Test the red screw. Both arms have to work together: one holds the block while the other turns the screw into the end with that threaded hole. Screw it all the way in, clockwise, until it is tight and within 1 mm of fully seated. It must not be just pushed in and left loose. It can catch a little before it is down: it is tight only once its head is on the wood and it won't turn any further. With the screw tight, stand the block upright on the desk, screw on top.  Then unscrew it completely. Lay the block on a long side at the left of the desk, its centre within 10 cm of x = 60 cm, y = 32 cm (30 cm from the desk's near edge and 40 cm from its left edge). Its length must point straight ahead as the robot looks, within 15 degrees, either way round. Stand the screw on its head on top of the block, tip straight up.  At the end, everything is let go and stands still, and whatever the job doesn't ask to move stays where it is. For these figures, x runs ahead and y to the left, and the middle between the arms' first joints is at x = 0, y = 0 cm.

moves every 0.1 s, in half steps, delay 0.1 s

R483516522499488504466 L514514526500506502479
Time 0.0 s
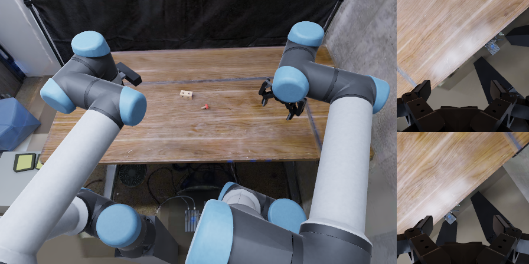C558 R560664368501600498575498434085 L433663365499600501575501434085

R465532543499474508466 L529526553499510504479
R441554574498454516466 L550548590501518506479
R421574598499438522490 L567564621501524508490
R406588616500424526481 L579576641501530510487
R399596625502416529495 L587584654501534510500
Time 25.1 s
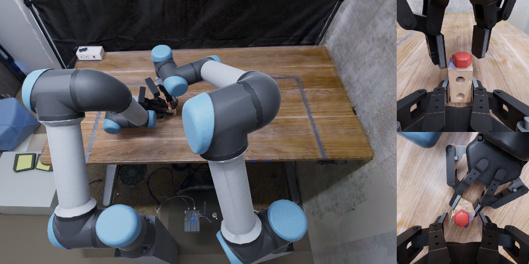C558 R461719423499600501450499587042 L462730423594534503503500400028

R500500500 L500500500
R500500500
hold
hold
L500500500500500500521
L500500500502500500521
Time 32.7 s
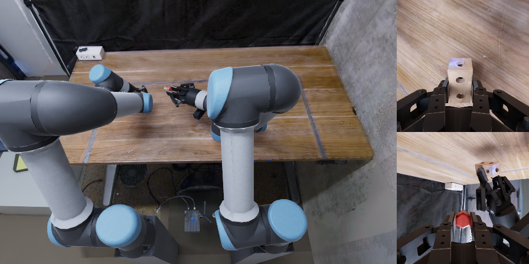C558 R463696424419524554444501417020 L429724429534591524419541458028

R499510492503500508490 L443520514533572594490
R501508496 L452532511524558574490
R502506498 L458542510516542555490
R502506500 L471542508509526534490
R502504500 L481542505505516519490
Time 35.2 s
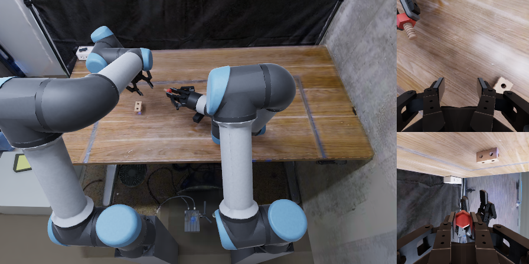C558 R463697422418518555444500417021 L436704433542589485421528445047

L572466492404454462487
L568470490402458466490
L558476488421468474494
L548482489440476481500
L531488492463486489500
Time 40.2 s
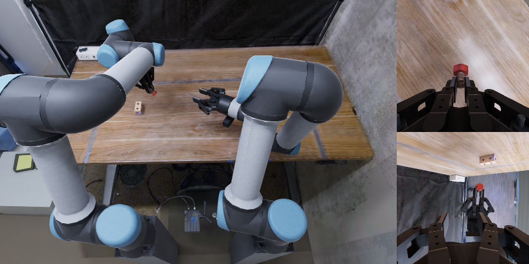C558 R494689411418517554445500417042 L439702431521597485443499418011

R513494496 L416528506565498592490
R507496497 L421532503565498592490
R502496498 L427536502565498592490
L435542501565498592490
L442548498565498594490
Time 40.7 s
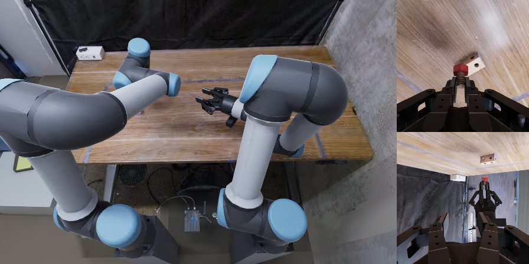C558 R496688410418517555445500417042 L427708431473595518444499417011

L454556497550498572490
L464566495537498552490
L476560497522500531490
L486552496512500518490
L492538499505500509490
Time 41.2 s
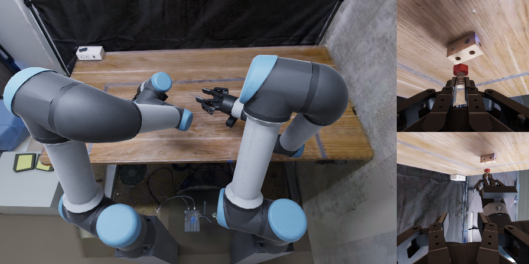C558 R496688410418517555445500417042 L420716431443573538444500417011

L496524499
L498516500
L498510500
L498508500
L498506500
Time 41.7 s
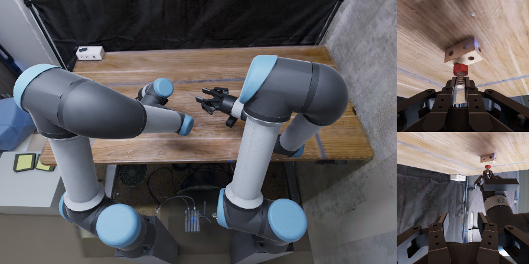C558 R496688410418517555444500417042 L419719431442571539444500417011

L498506500
L498504500
hold
hold
hold
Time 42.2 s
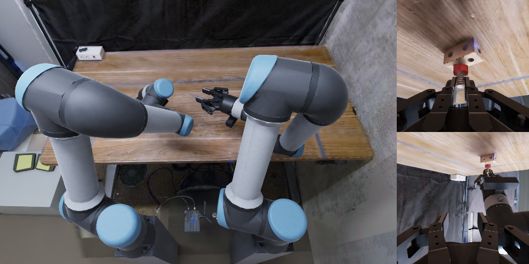C558 R496688410418517555445500417042 L419720431441571539444500417011

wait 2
L500500500
L498502498
L498504498
L496504497
L497506495
L496506497
L496506497
L498506498
L498508498
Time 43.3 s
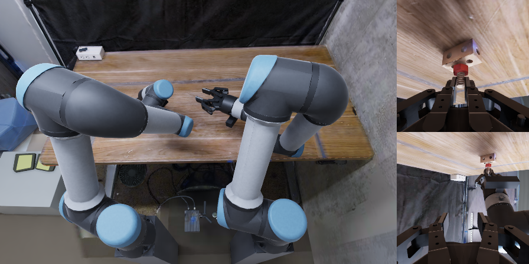C558 R496688410418517555445500417042 L419721430441571539444500417011

L498508500
L498508500
L498508500
L498508500
L498508500
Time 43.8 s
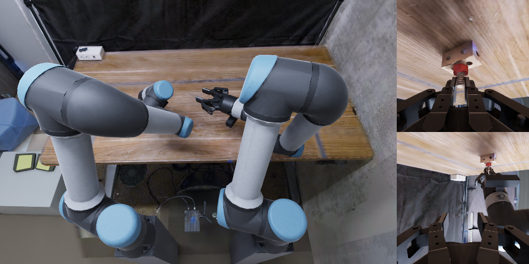C558 R496688410418517555445500417042 L419722430441571539444500417011

L498508500
L498508500
L500500500
hold
L500498498
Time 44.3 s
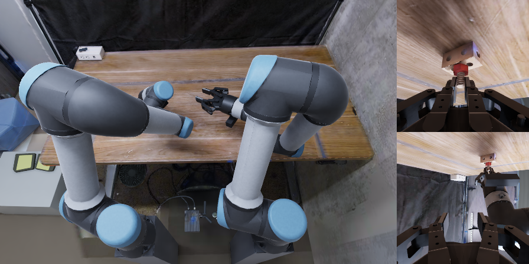C558 R496688410418517555445500417042 L419722430441571540444500417011

L500496500
L500494500
L502494500
L502494502500500500525
L502494502500500500525
L502494502500500500525
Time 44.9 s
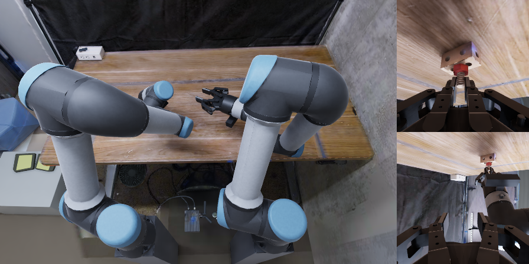C558 R496688410418517555445500417042 L419722430441571539444499417011

L502494502500500500525
L508484497502500498522
L515476492502500498507
L529446484
L538420475
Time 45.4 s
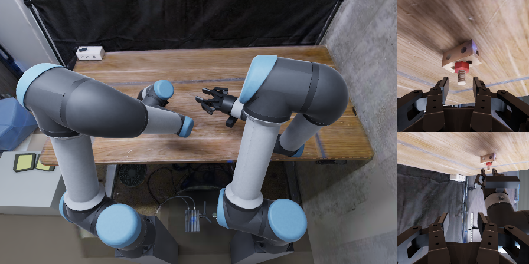C558 R496688410418517555445500417042 L419720430441571539444500417036

L545388470
L547364466
L536388473
L525420481
L514454488
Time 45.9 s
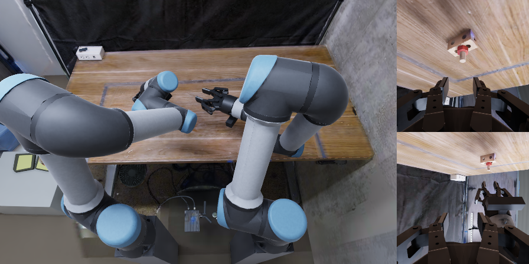C558 R496688410418517555445500417042 L426705426442571539445500417036

L507476495
L504490499
L502496500
L502498500
hold
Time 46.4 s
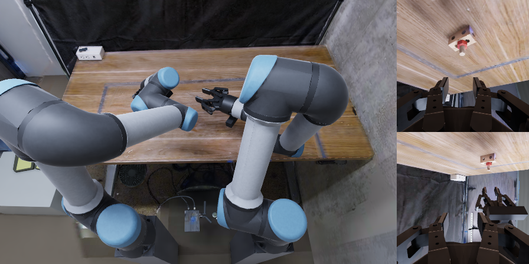C558 R496688410418517555445500417042 L427700425442571539444500417036

hold
hold
hold
hold
hold
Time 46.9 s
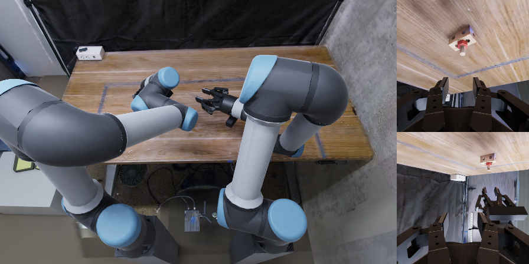C558 R496688410418517555445500417042 L427700425442571539444500417036

hold
hold
hold
hold
hold
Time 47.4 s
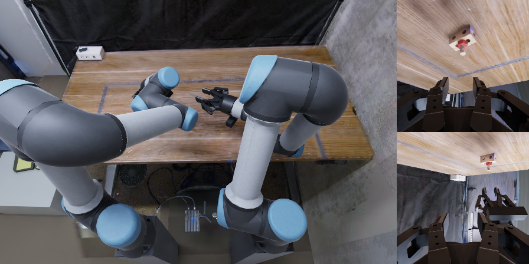C558 R496688410418517555445500417042 L427700425442571540444501417036

hold
hold
hold
hold
hold
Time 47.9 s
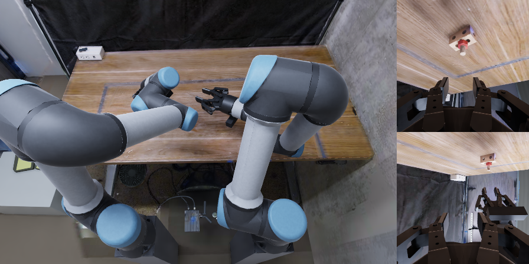C558 R496688410418517555445500417042 L427700425442571540444501417036

done
